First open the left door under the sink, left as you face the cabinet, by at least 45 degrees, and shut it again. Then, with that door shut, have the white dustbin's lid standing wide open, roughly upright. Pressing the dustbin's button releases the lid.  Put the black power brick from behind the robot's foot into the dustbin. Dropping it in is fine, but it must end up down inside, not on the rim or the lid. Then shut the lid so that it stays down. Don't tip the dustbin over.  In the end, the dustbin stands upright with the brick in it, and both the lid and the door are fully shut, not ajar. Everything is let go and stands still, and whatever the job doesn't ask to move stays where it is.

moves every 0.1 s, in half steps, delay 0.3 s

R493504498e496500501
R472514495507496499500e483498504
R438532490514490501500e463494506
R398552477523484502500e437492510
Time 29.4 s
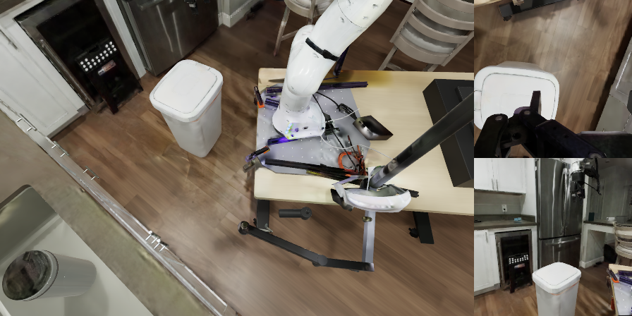C563 R467637458509598481466485407088e566564413

R362574461531478502500e410492509
R331596437537472503500e387494508
R309614406539464506500e368500501
R297630367539456511500e353508490
R355596401526468509500e392508488
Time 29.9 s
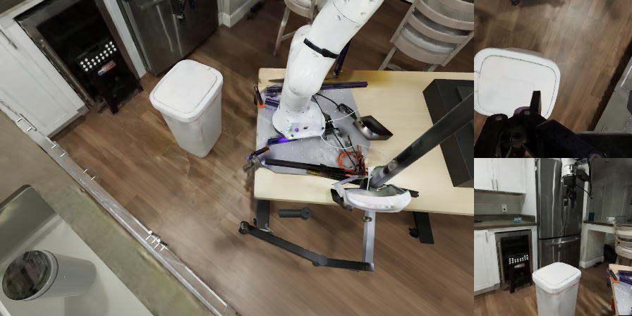C563 R453644453507599491475493403088e558563414

R357602370523462514500e388516478
R354614330520454520500e383526466
R349638260517442525500e369538450
R394610308510458518500e396532460
R416626273504454517500e393542447
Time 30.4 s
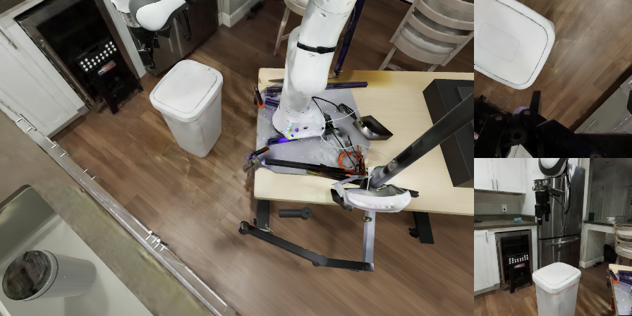C563 R422666428500599512501512401088e536564411

R439634241499448520500e395552435
R454596304498460515500e421542449
R487614260491456514500e419552435
R516622232483450514500e423560427
R514590297486462512500e443548444
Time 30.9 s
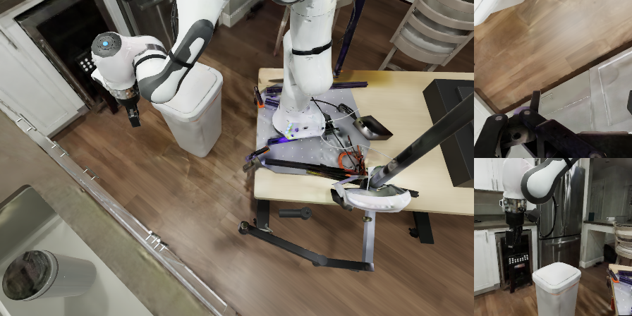C563 R406691383483598512532517407088e518570402

R548600275484462509500e444556435
R570596272480460507500e449560433
R594596261474460507500e454564429
R607590279473464502500e460562429
R596572327479470500500e469554443
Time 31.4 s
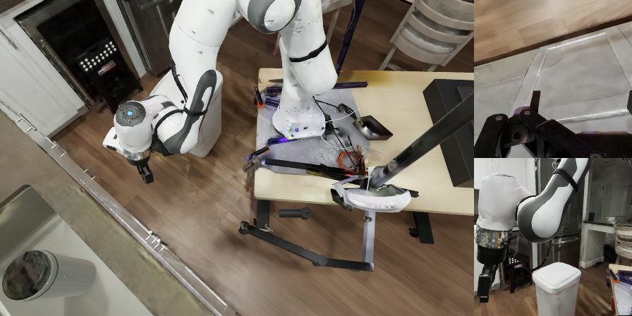C563 R413711338476597497556511418088e507579390

R559546388484480500500e477540462
R518520442491490502500e486524481
R492502475494496502500
R484494490
R485492492
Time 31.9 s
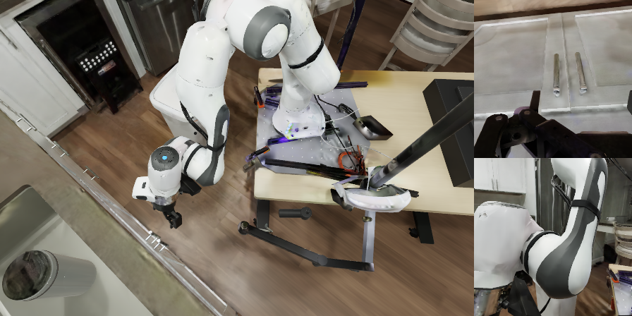C563 R434726303479595479572500431088e501588379

R489494494
R492496494
R493498495
R496500495
R497502497
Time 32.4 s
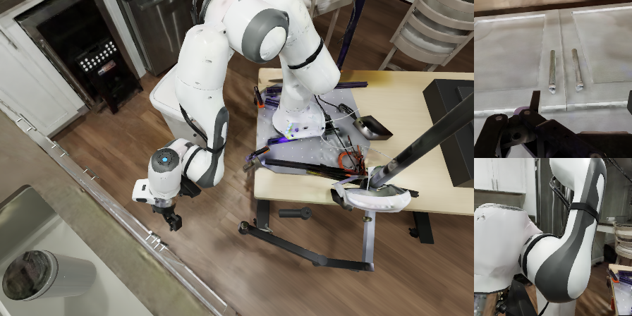C563 R433726301479595477573500431088e500589379

hold
hold
hold
hold
hold
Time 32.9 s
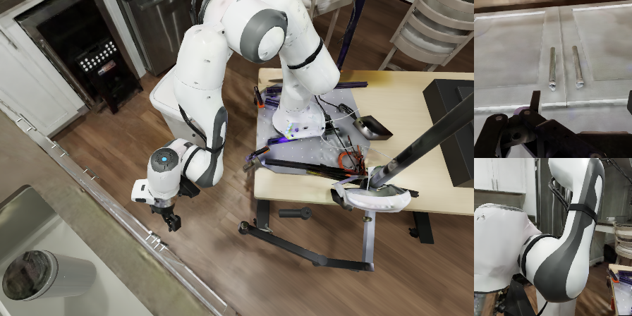C563 R432726301478595476573500432088e500590379

R497518487500502503460
R490538474498502504460
R484562461497502505460
R481580450497500505461
R481564460498500504471
R476568460498500504481
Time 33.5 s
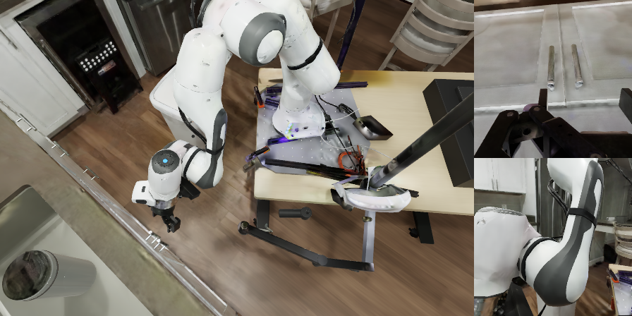C563 R432728299478594475573499432071e499592377

R470568460498502507490
R467572462498502507500
R470576462500500506500
R472568468
R472560474
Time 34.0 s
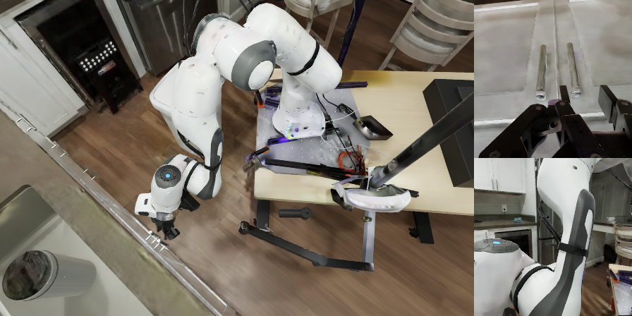C563 R430741292477593473573498431036e495603370

R473544481
R476534484
R481522487
R486512491
R489506494
